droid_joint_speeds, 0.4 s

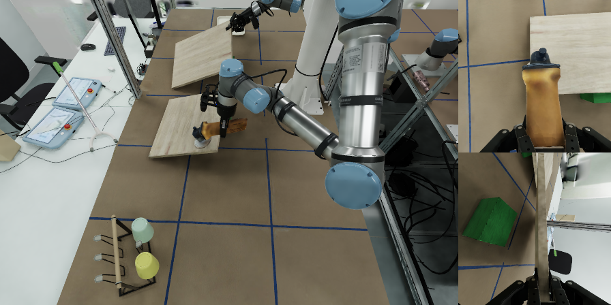R joints 16 -79 134 -247 -47 132, 429 -334 250, 85 27 -46, 40 24 88, 19. L joints -56 -88 -127 -90 -120 -43, 424 471 232, 11 1 -99, -9 -100 -2, 55. Camera 374 1121 1000, 3 -57 -82, -100 -3 -1

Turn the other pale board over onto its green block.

[-0.13, -0.16, -0.07, 0.30, 0.18, 0.08, 1.00, 0.00, 0.00, 0.00, 0.00, 0.00, 0.00, 0.83]
